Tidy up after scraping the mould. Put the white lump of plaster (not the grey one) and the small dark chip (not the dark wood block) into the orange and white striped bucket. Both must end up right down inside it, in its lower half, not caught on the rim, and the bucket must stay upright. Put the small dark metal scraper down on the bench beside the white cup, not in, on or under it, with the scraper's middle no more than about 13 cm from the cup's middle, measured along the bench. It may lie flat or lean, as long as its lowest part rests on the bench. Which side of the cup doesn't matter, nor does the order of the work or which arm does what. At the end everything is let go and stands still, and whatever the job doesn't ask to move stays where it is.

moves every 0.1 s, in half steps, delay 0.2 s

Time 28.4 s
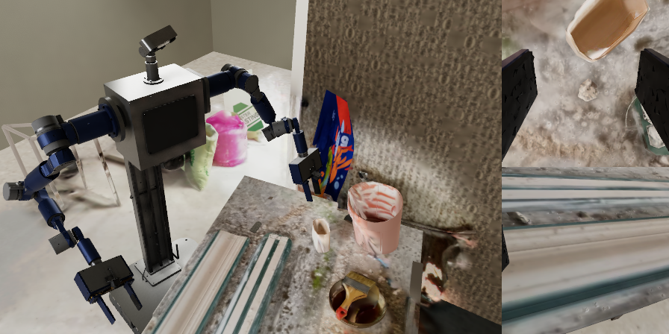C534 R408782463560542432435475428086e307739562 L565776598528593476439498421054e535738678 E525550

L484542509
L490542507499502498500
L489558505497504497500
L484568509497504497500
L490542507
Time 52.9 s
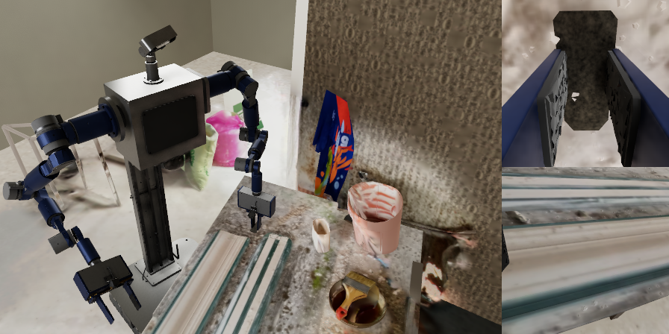C534 R407782463560542431435475428086e306739563 L507822606499600500411499546018e511751677 E525550

L502470499500500500494
L500462500500500500495
L500476500
L500494500
hold
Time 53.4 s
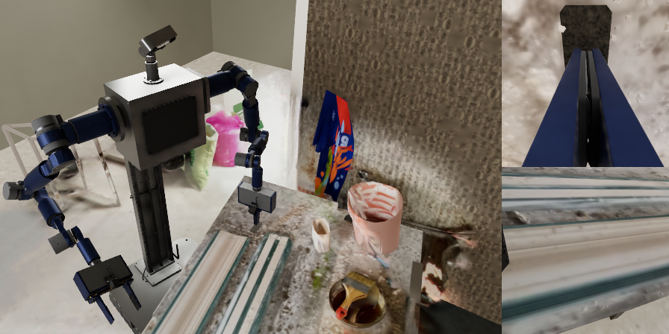C534 R407782463560542431435475428086e306739563 L507816606500600500411500546000e511751676 E525550

hold
L500500500500500500540
L500500500500500500540
L500500500500500500524
L500500500500500500505
hold
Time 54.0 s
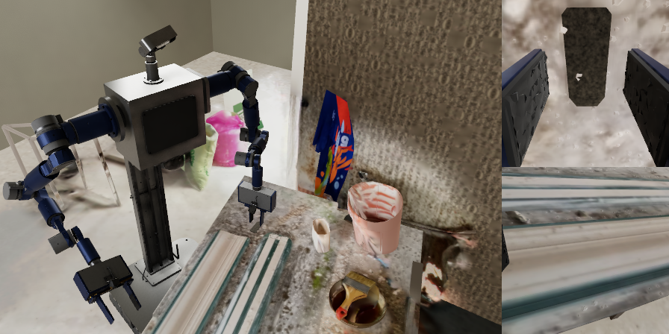C534 R407782463560542431435475428086e306739563 L507816606499600500411500546042e511751676 E525550

hold
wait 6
L500512500
L500524500
L500522500
L500518500
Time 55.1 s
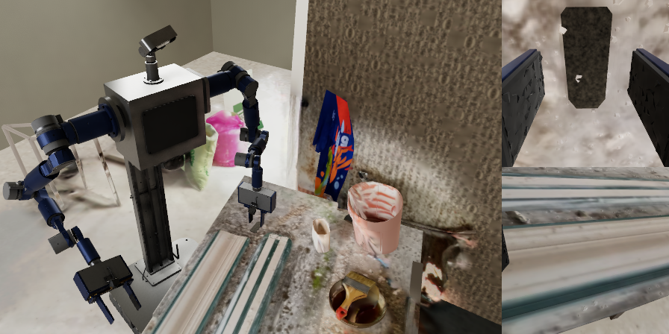C534 R407782463560542431435475428086e306739563 L507817606499600500411500546045e511751676 E525550

L500514500
L500512500
L500510500
L500510500
L500512500
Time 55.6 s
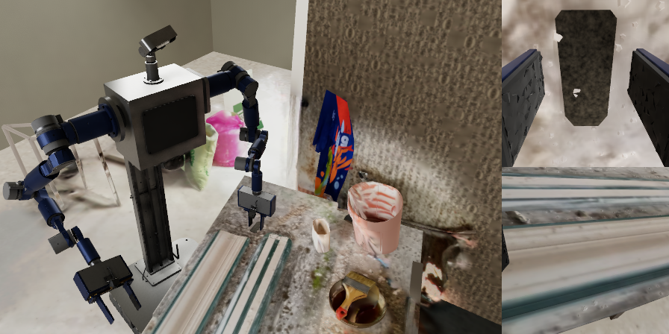C534 R407782463560542431435475428086e306739563 L507821606499600500411499546045e511751677 E525550

L500510500
hold
hold
hold
hold
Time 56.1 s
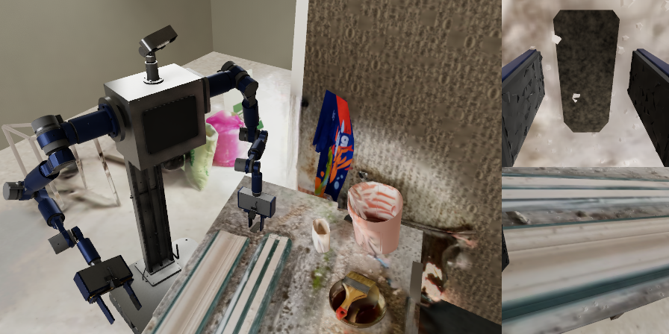C534 R407782463560542432435475428086e307739563 L507823606499600500411500545045e510751677 E525550

hold
L500506500
L500508500
L500508500499500498495
L499508498499500498495
L499508498500500500489
L501508497498500501489
L501510497498500501489
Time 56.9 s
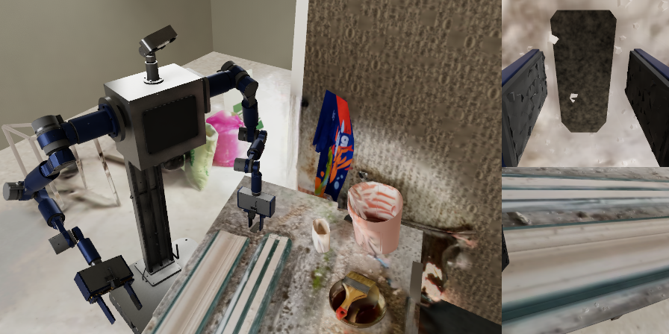C534 R408782463560542432435475428086e307739562 L506823606500600500411500545040e510751677 E525550

L500500500500500500489 B500500500
L500500500500500500489
L504502498500500500489
L502500499500500500489
L500500500500500500491
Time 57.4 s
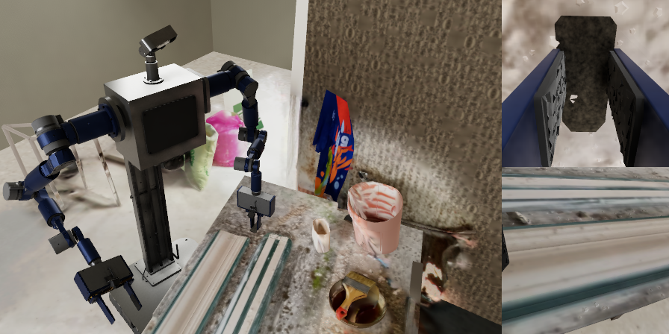C534 R408782463560542432435475428086e307739562 L506822606499600499411500545019e510751677 E525550

L500490500500500500493
L500480500500500500495
L500470500
L500462500
L500476500
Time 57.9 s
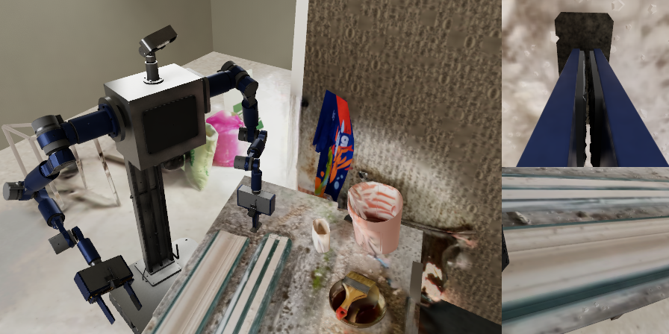C534 R408782463560542432435475428086e307739562 L506819606499600499411500545000e510751677 E525550

L500494500
hold
hold
hold
L500500500500500500540
L502500499500500500540
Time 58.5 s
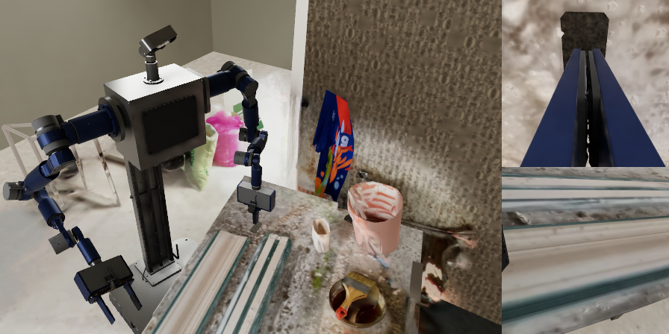C534 R408782463560542432435475428086e307739562 L506815606499600499411500545000e510751676 E525550

L500500500500500500523
L500500500500500500505
hold
hold
hold
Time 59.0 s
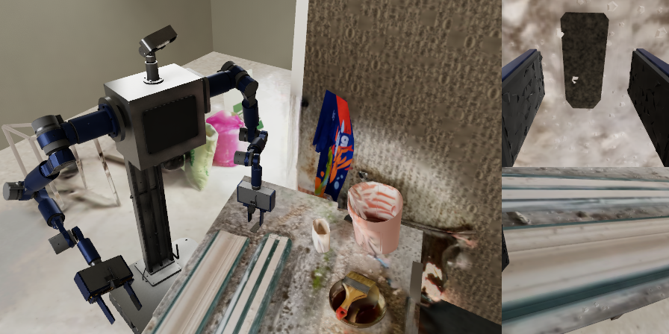C534 R408782463560542432435475428086e307739562 L506815606499600499411500545045e510751676 E525550

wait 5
L501514502
L501526502500502500500
L501524502
L503518501
L500514500500502500500
L501512502
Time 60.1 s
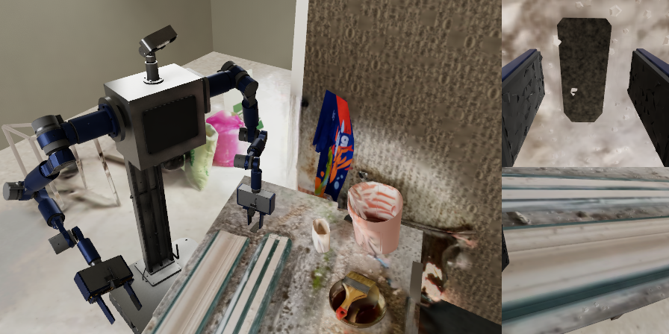C534 R408782463560542432435475428086e307739562 L506819605499600499411500545045e510751677 E525550

L501510502
L500510500
L500512500
L501510502502502499500
L501506502
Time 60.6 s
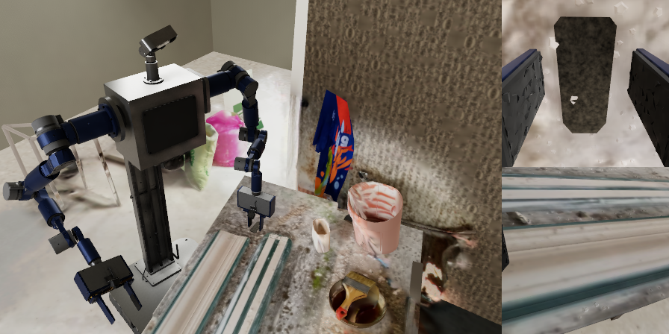C534 R408782463560542432435475428086e307739562 L506822606499600499411500546045e510751677 E525550

hold
hold
hold
hold
L500504500
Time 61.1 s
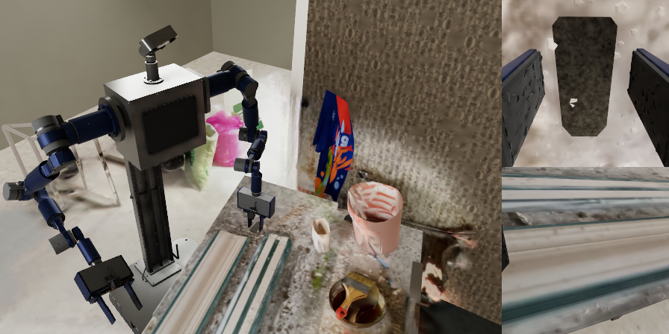C534 R408782463560542432435475428086e307739562 L506823606499600499411500546045e510751677 E525550

L500508500
L500508500500500500495
L500506500500500500495
L500508500500500500489
L504508509501502497489
L500500500500500500489
L500500500500500500489
L501506506502502499489
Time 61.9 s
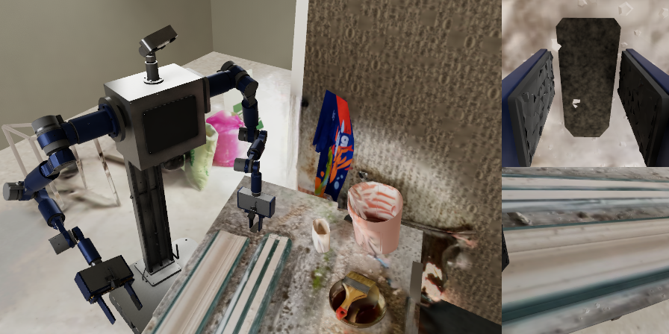C534 R408782463560542432436475428086e307739562 L507822605499600498411500546032e510751677 E525550

L501498502500500500489
L500500500500500500489
L500490500500500500491
L502480499500500500493
L500470500500500500494
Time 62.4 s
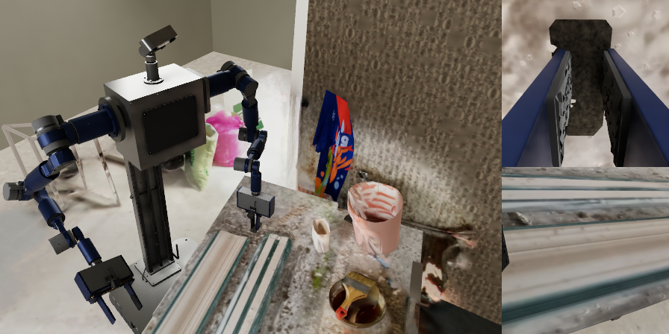C534 R408782463560542432435475428086e307739562 L506822605499600499411500546013e510751677 E525550

L500462500500500500495
L500476500
L500494500
hold
hold
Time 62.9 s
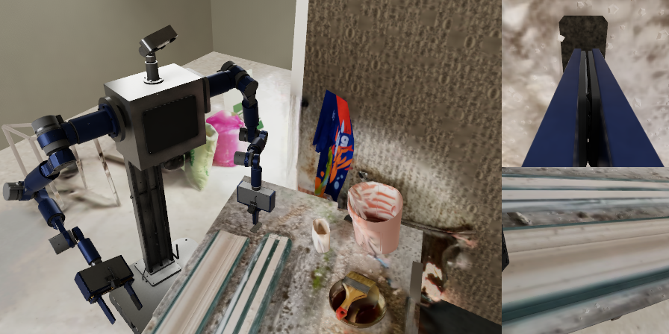C534 R408782463560542432435475428086e307739562 L506815605499600498411500546000e510751677 E525550

L500500500500500500540
L500500500500500500540
L500500500500500500523
L500500500500500500505
hold
hold
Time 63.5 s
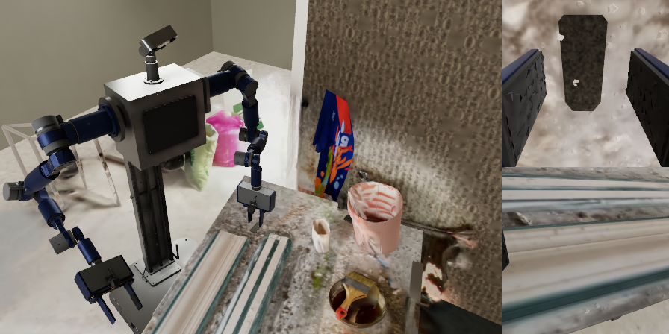C534 R408782463560542432435475428086e307739562 L506815606499600498411500546044e510751677 E525550

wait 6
L503514501
L503524503
L501522502
L501518502
L503514501
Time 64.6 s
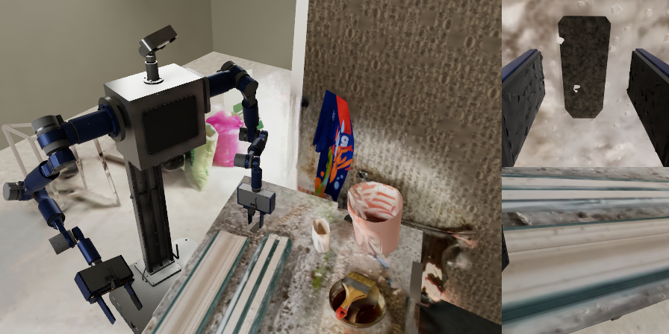C534 R408782463560542432435475428086e307739562 L506818605499600498411500546045e510751677 E525550

L503512501
L501510502502502499500
L501510502
L502510499
L502510499
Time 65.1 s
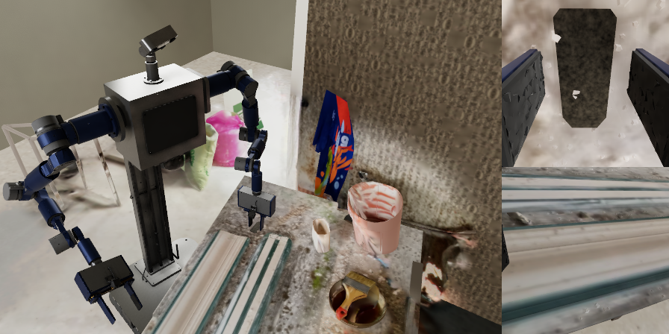C534 R408782463560542432435475428086e307739562 L507822606500600499411500546045e510751678 E525550

L500506500
hold
hold
hold
hold
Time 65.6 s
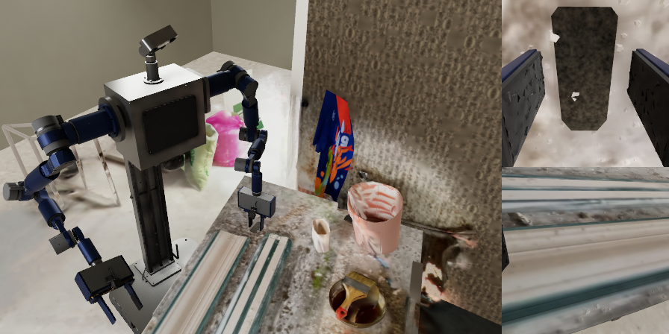C534 R408782463560542432436475428086e307739562 L507823606499600500411500546045e510751678 E525550

L500506500
L500508500
L501508497500500500495
L501508497500500500495
L501510497500500500489
L499508498500500500495
L500500500500500500489 B500500500
L500500500500500500495 B500500500
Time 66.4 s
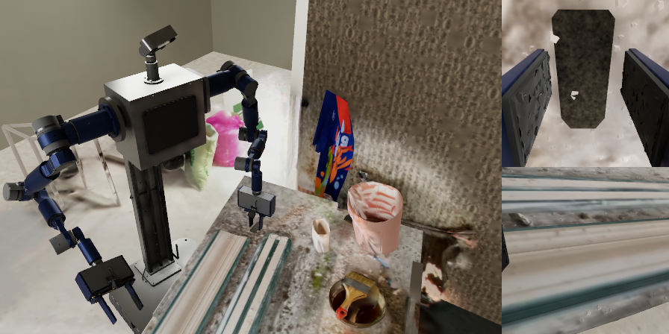C534 R409782463560542432436475428086e307739562 L507822606499600499411500546038e510751678 E525550

L503510501500500500489
L500502500500500500495
L500500500500500500489
L500490500500500500489
L502480499500500500489
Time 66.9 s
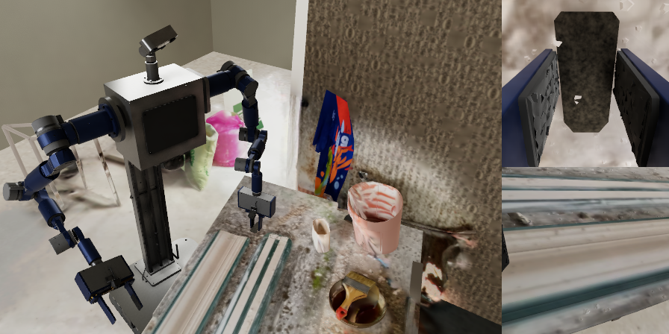C534 R408782463560542432436475428086e307739562 L507822606499600499411500546029e510751677 E525550

L500468500500500500495
L498462501500500500495
L502478499500500500495
L502496499500500500505
hold
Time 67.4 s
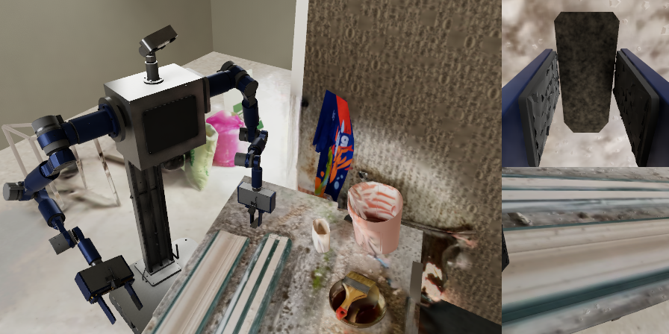C534 R408782463560542432436475428086e307739562 L507816606499600499411500546029e511751677 E525550

hold
L524490496
L548482490
L560486487
L566492486
L561494489500498500500
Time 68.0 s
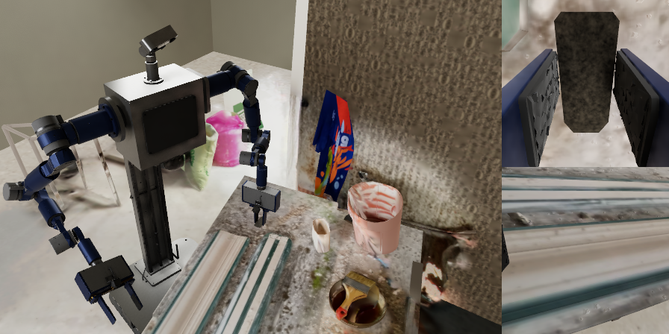C534 R408782463560542432436475428086e307739562 L513814604498600499411499546029e514750675 E525550

L560500487
L564504487500498500500
L566502486
L568504485501498497500
L564506487
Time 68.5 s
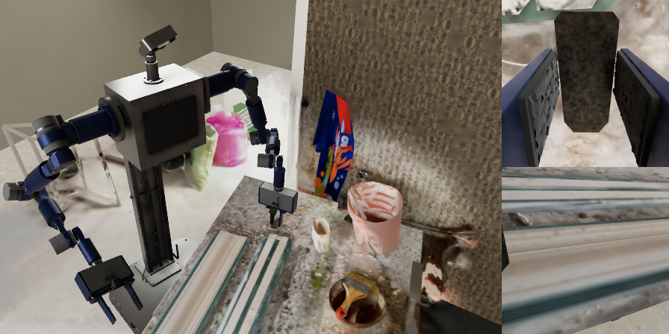C534 R408782463560542432436475428086e307739562 L530814601498600499411499545029e523746672 E525550

L556506488500498500500
L534504492
L524510494
L525516493
L522514495
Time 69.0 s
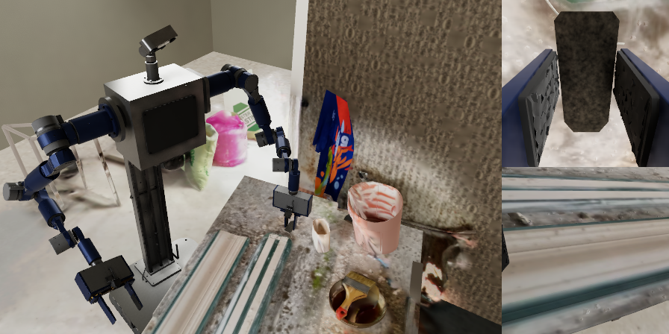C534 R408782463560542432436475428086e307739562 L543816599499600500410499544029e529744668 E525550

L518512496
L514510496
L507506497
L505506498
L506510499
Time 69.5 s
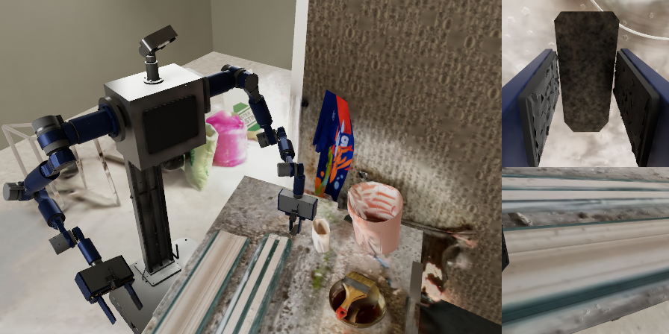C534 R408782463560542432436475428086e307739562 L548819598499600500410499544029e530743666 E525550

L505510498
L504508498
L504510498
L504506498
L502502499500498500514
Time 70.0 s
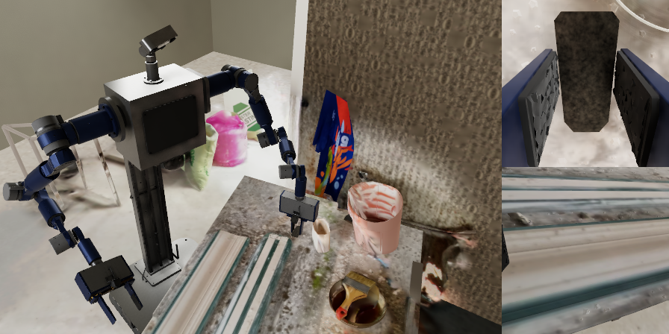C534 R408782463560542432436475428086e307739562 L550821598500600500410499544029e531743666 E525550

L500500500500498500513
hold
hold
hold
hold
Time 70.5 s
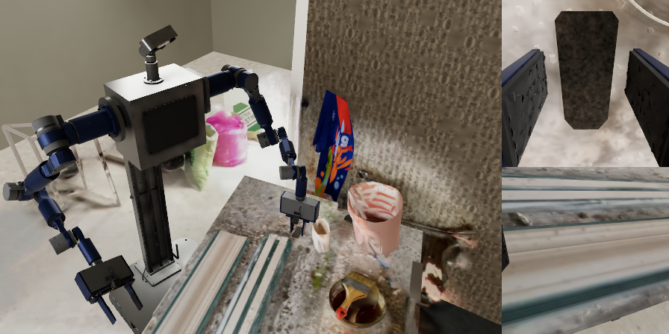C534 R408782463560542432436475428086e307739562 L551822598500600500410499544042e531742667 E525550

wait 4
L496474511500500500495
L493446518500502500495
L483462540500504500493
L476486559500504500494
L473494567
L483496540500502500500
L481500541500504500500
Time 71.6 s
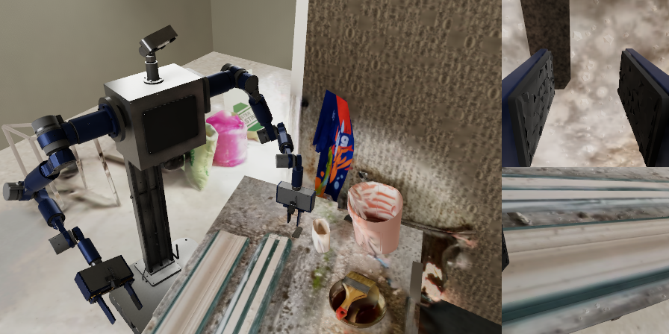C534 R408782463560542432436475428086e307739562 L546814605499600499411500546034e530741675 E525550

L475500557500504500500
L471502563502504499500
L481502546
L481502546500504500500
L473500558
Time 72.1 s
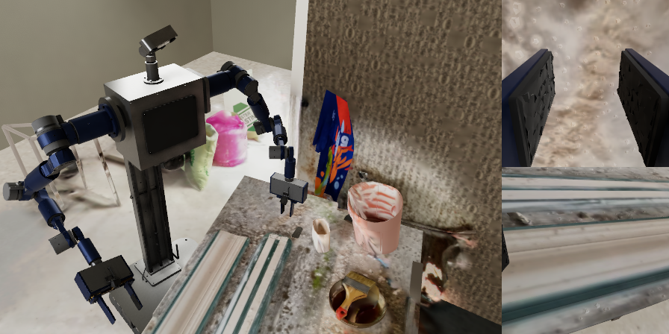C534 R408782463560542432436475428086e307739562 L540814620499600500412500548034e526739690 E525550

L468502567501504502500
L479502547
L481502546502504499500
L475500557
L470502566501504502500
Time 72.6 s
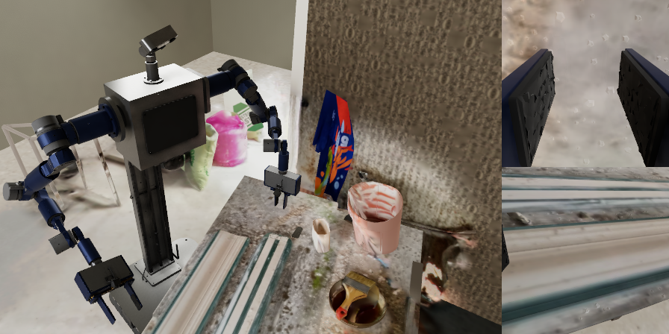C534 R408782463560542432435475428086e307739562 L534814633499600499414500550034e522734703 E525550

L479502547
L479508542500504500500
L480510544
L480510544
L484510533
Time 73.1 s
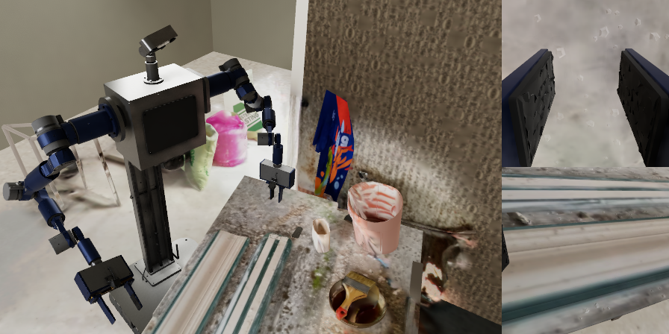C534 R408782463560542432435475428086e307739562 L529814645500600498415501553034e515727716 E525550

L489508525
L491508519
L491508515
L494506511
L496506511
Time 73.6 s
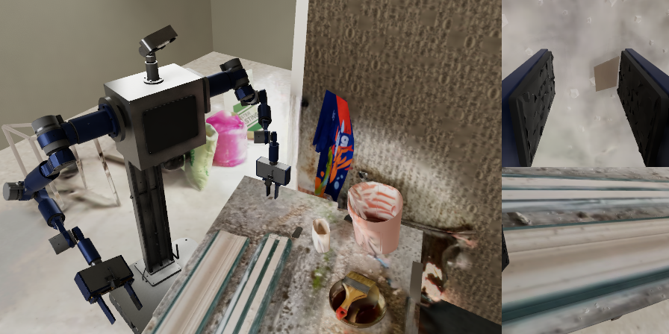C534 R408782463560542432435475428086e307739562 L526817653500600499416500554034e510723722 E525550

L496506511
L495506509
L495506509
L497504508
L498502505
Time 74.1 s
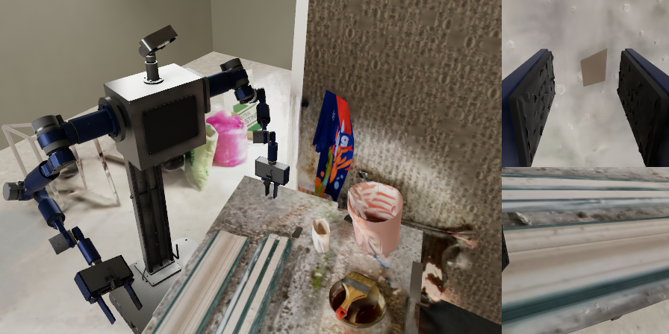C534 R408782463560542432435475428086e307739562 L525818656500600499416501554034e509722724 E525550

hold
hold
hold
L500508500
L500514500502502499500
L498512501
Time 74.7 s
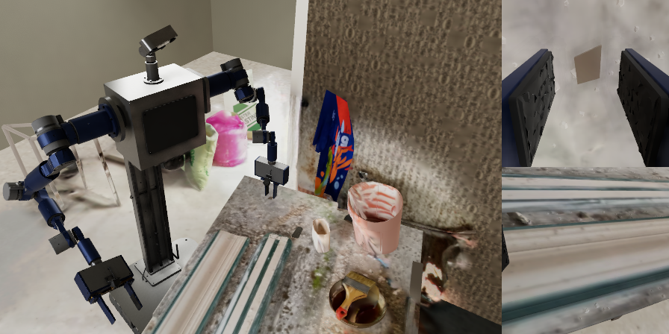C534 R408782463560542432435475428086e307739562 L525819657500600499416501554034e508721724 E525550

L500510500
L500508500
L500508500
L498510501
L498508501
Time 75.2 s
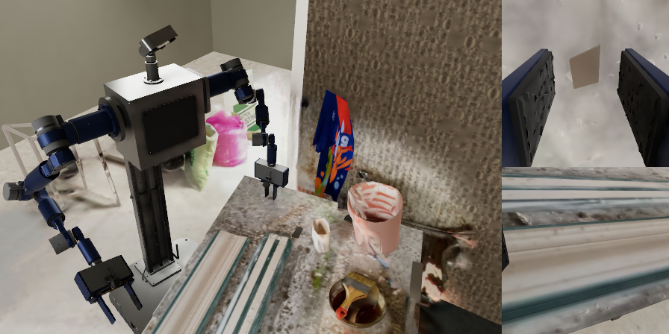C534 R408782463560542432435475428086e307739562 L524822657501600500416500554034e508722723 E525550

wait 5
L500502500
L500502500501500502495
L500502500501500502495
L502502499500500500494
L501500502500498500495
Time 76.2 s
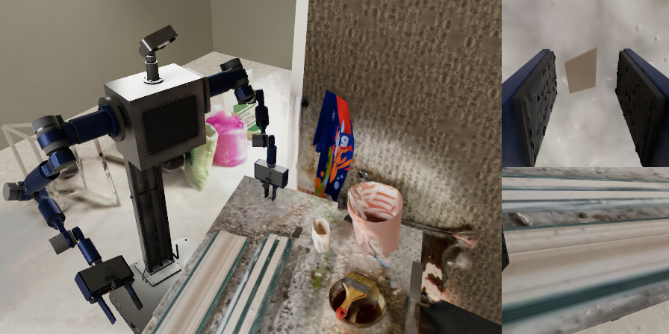C534 R408782463560542432436475428086e307739562 L524823657500600500416500555031e507723723 E525550

L501498502500500500494
L500498500500500500494
L500498500500500500494
L500500500500500500494
L500500500500500500494
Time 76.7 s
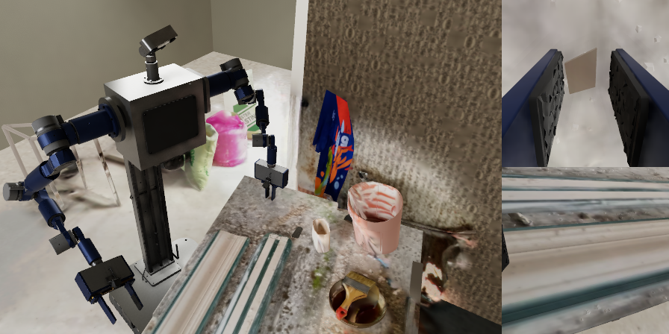C534 R409782463560542432436475428086e307739562 L524823657500600500416500554023e507723723 E525550

L500500500500500500494
L498500501500500500494
L500500500500500500494
L500500500500500500495
L500500500500500500495
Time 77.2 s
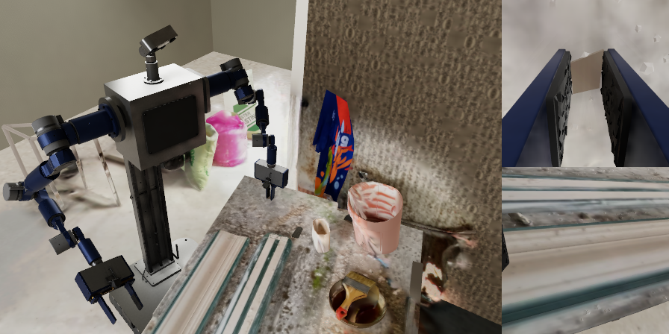C534 R409782463560542432436475428086e307739562 L524823657500600500416500554015e507723723 E525550

L500500500500500500507
L500490500
L500480500
L500470500
L500462500
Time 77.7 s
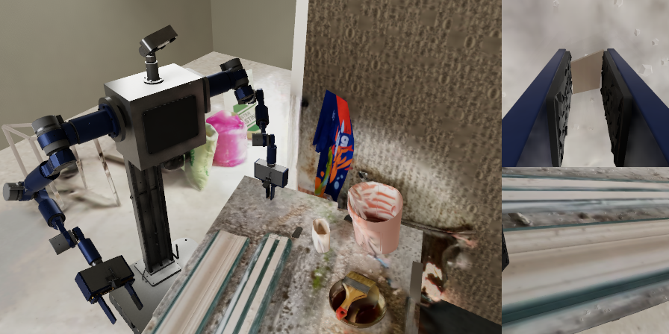C534 R409782463560542432436475428086e307739562 L524821657499600499416500554015e507722724 E525550

L498476501
L499496503
hold
hold
hold
